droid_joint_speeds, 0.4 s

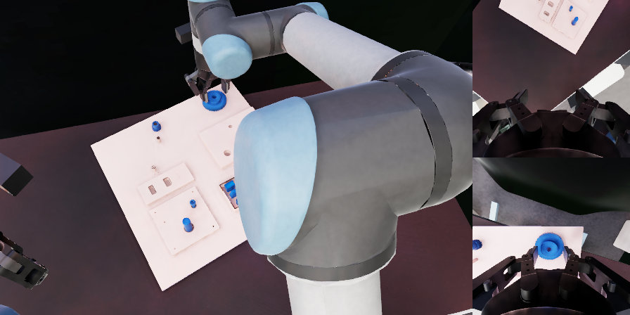R joints -177 -48 76 -118 -90 -15, 722 -83 47, 0 0 -100, 31 -95 0, 47. L joints -204 -116 117 -89 -91 19, 328 248 289, -3 0 -100, -68 -74 2, 85. Camera 154 2 753, 47 -11 -88, -23 -97 0

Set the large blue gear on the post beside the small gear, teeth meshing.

[0.00, 0.01, 0.00, -0.01, 0.00, 0.00, 0.45, 0.00, 0.00, 0.00, 0.00, 0.00, 0.00, 0.00]
